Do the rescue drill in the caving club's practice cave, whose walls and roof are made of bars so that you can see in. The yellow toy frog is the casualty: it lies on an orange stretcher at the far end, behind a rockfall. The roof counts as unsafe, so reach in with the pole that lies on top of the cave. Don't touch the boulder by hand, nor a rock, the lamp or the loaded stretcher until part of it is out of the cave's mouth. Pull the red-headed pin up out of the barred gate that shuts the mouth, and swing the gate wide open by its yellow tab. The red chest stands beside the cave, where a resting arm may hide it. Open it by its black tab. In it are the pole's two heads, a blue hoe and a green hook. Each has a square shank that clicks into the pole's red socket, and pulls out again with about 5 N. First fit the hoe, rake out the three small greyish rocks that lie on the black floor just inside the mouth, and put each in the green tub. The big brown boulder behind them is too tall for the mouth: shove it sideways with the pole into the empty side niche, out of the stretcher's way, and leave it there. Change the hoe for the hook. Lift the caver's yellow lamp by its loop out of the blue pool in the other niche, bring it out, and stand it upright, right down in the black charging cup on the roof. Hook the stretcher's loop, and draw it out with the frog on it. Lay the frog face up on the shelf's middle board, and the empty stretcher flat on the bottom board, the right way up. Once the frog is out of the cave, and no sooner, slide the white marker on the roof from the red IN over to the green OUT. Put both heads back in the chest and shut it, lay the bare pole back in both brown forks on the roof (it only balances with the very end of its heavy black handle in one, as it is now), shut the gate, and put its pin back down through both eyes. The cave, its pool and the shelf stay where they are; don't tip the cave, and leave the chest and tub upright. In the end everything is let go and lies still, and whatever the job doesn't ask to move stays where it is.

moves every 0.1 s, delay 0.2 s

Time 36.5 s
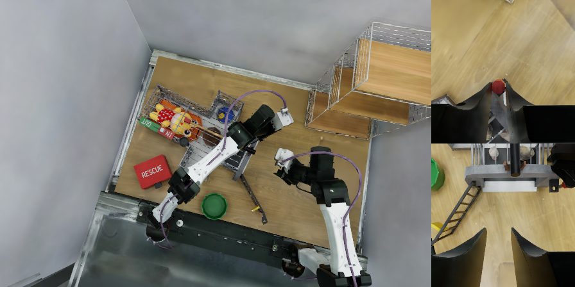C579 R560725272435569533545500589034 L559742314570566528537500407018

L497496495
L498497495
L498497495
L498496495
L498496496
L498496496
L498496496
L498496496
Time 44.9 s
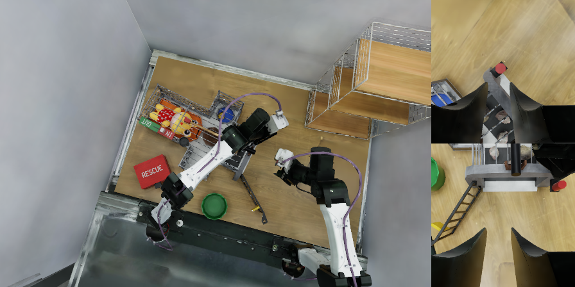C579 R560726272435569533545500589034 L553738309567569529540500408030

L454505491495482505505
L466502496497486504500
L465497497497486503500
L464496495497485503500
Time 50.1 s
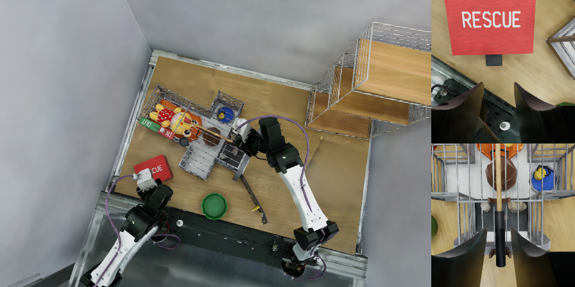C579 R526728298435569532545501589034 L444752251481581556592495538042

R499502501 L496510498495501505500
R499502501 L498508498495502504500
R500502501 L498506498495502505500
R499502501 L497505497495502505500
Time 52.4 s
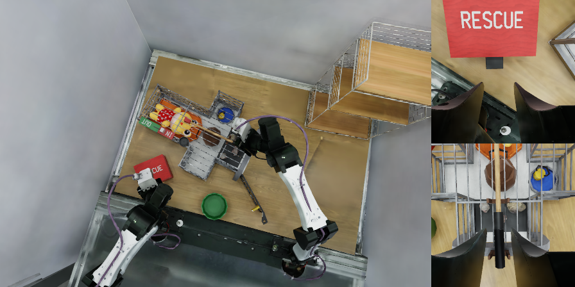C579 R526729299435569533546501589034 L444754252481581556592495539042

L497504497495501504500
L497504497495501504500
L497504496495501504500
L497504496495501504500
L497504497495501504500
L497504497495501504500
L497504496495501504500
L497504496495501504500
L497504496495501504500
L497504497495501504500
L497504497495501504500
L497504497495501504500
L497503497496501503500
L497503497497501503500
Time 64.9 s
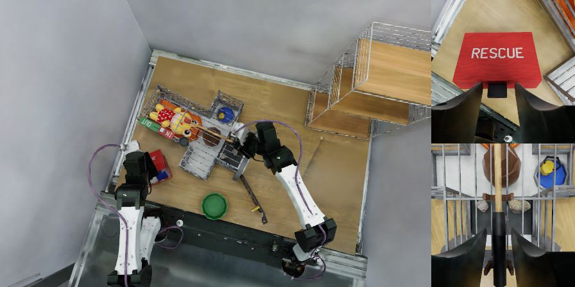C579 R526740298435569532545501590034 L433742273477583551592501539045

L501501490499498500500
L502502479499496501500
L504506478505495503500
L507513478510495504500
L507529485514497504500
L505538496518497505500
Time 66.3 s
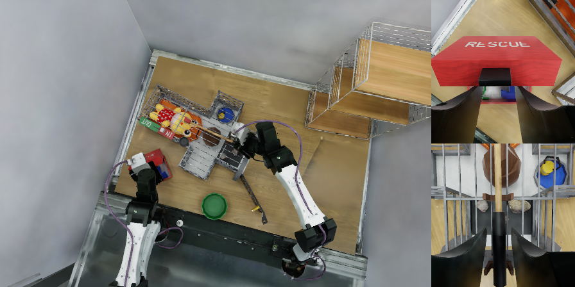C579 R526740298435569532545501590034 L433752273470567568592501540045

L496489534505504498500
L496492534504505499500
L495494534504504499500
L495496534504504499500
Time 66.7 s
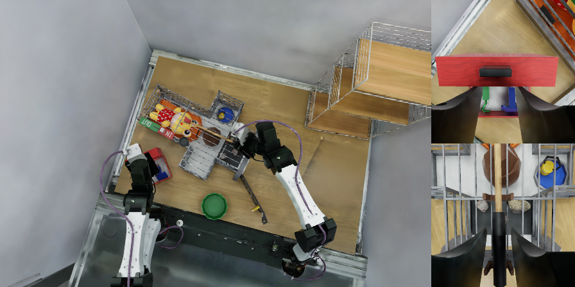C579 R526740298435569532545501590034 L429750281469567568591501541045

L494500532503503498500
L494502530502503498500
L497502520502503498500
L500501512502502499500
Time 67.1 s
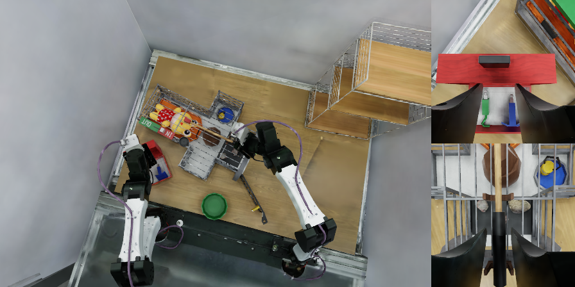C579 R526740298435569532545501590034 L426752289469568567591502540045

L504499505502503499500
L504499503501502498500
L508504488497501497500
L512507473492500496500
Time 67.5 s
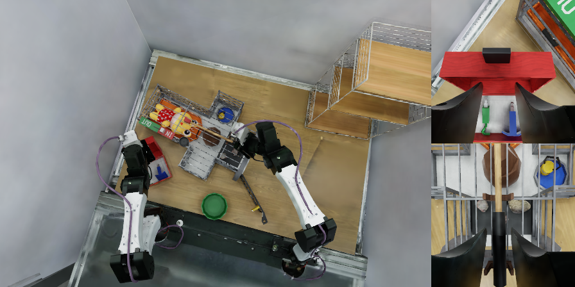C579 R526740298435569532545501590034 L424752292469568567591502541045

L512508470492500496500
L514508460490499496500
L514509454489497497500
L512511460489497497500
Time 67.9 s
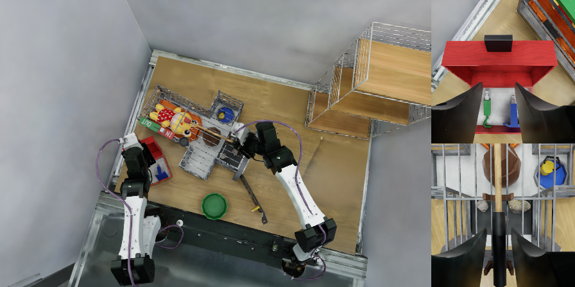C579 R526740298435569532545501590034 L426752288470570565592502540045

L513510457489497497495
L512510457489496497495
L511509462491497497495
L511505465493497497500
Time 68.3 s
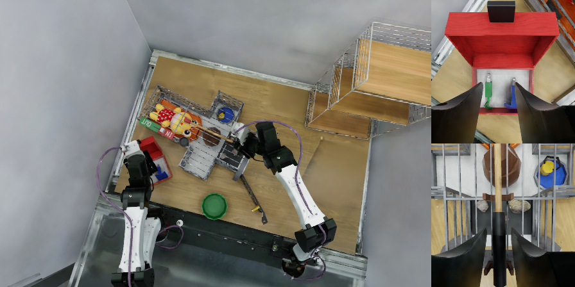C579 R526740298435569532545501590034 L429751279470573562591503541043

L509503470495497498500
L511502472495498498500
L508502478495498498500
L507502481496498498495
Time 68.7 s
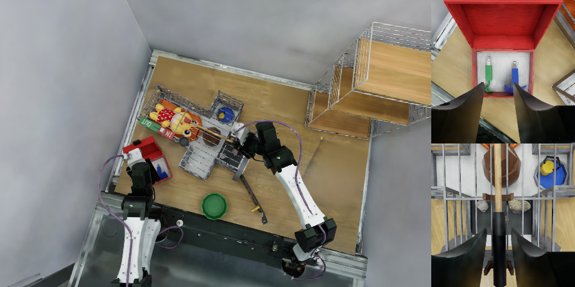C579 R526740298435569532545501590034 L432749272471574560591502541040

L506502484496498498495
L508502485497500498500
L507501486497500498500
L506501487
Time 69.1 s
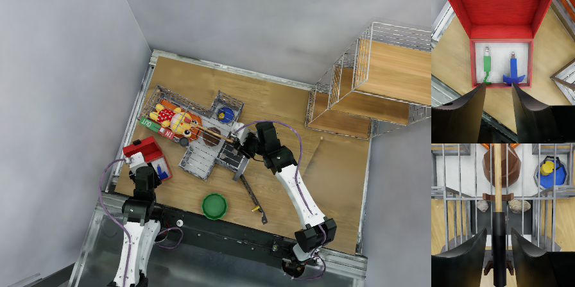C579 R526740298435569532545501590034 L434749267472576559592502540036

L507501487
L505502489498499499500
L503502490
L499503492498498499500
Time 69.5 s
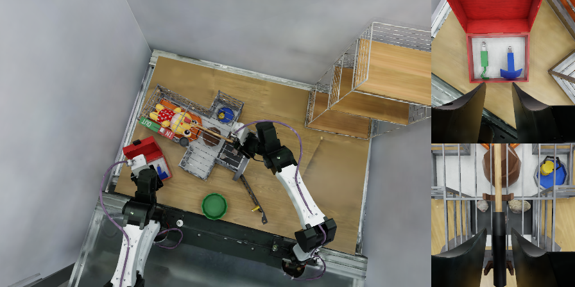C579 R526740298435569532545501590034 L437748265475576560592501538036

L499503493498498500500
L499503494498498500500
L500503494
L499503494498498500500
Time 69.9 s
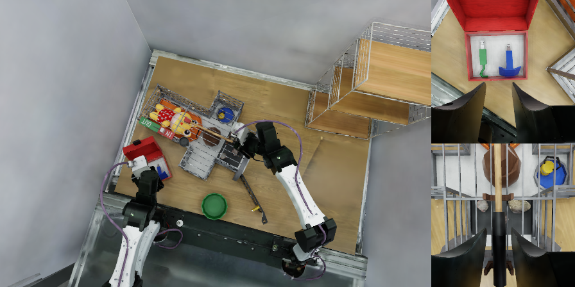C579 R526740298435569532545501590034 L438748264475576560593500538036

L499503494
L500504494
L500504494
L500504495
L500504494497499500500
L500504494497499499500
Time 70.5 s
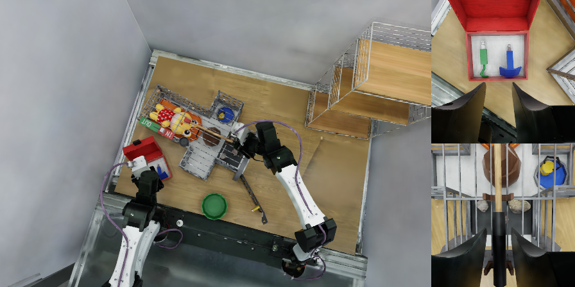C579 R526740298435569532545501590034 L437748264475576560592500539036

L500504494497499500500
L500504495
L500504495
L500504495
L500504495
L500504495
L500504495
L500504495
L500504495
L500504495
L500504495
L500503495
L500503496
L500502497
hold
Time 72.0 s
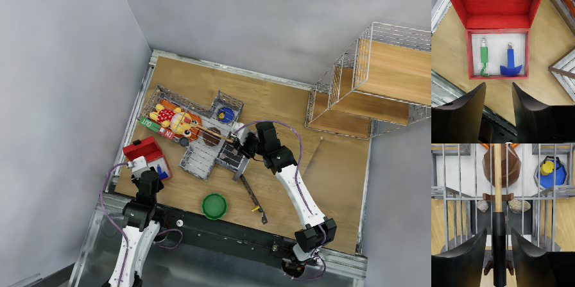C579 R526740298435569532545501590034 L437748263474577559592500539036

hold
hold
hold
R500503499 L504502515499502497500
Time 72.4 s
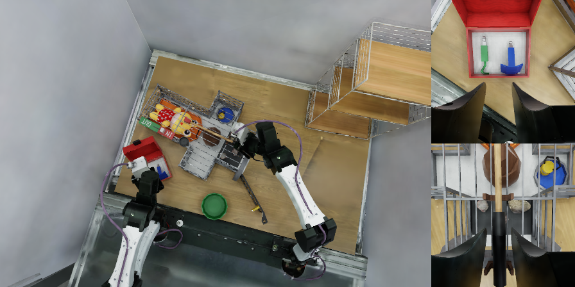C579 R526740298435569532545501590034 L437749263474577558592501539036

R500506499 L508503529499504494500
R500506499 L509502529499504494500
R501505499 L509505537498505493500
R501505499 L509507542497505492500
R501505498500500499466 L506513541496503493500
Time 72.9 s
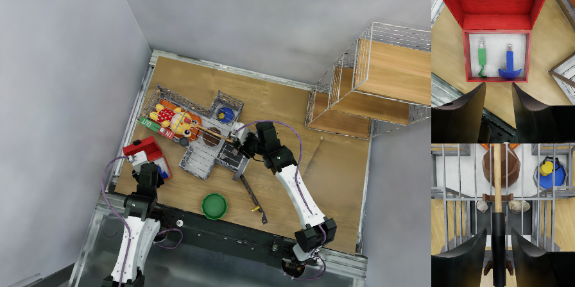C579 R526740298435569532545501590034 L438751267475581553591502541036

R501505498500500499466 L504519537496503494500
R501505498500500499477 L504522518497503496500
R502505499499500499483 L502519503500502498500
R502505498499500499483 L502514498
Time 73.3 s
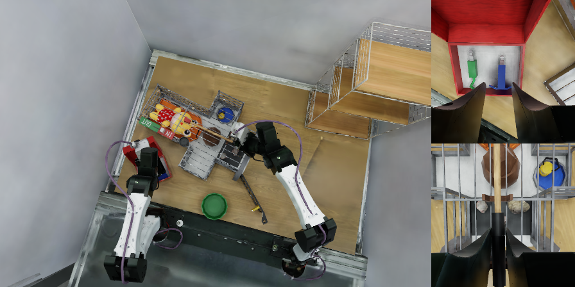C579 R526740298435569532545500590018 L438757276478588543591503541036

R502505499499500500483 L501514494
R501505498 L501507497
R501505498 L501505500
R499493497500500500490 L501505499
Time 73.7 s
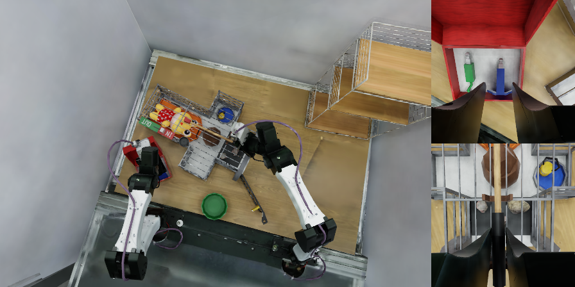C579 R526740298435569532545500590018 L438760276478588542591503541036

R499483496501499501490 L501505498
R499482496 L501505498
R500475497 L502505498
R499470500 L502505498
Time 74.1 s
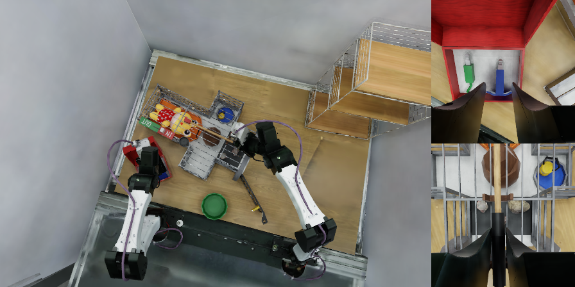C579 R526740298435569532545501590018 L438760277478588543591502541036

R499472501 L501505498
R498475502 L501505497
R499482500 L501505498
R499484500 L501505498
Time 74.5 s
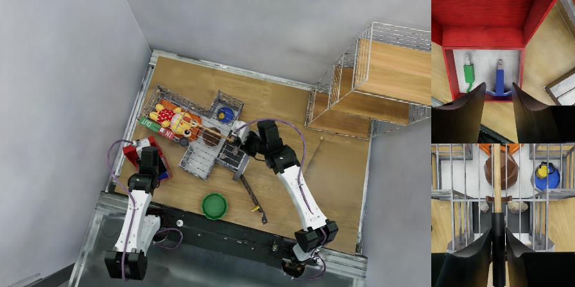C579 R526734298435568532545500590018 L438760277478588543591502541036

R498485502 L501505498
R498490502 L501505497
R499495501 L501505498
R500498501497500499490 L501505498
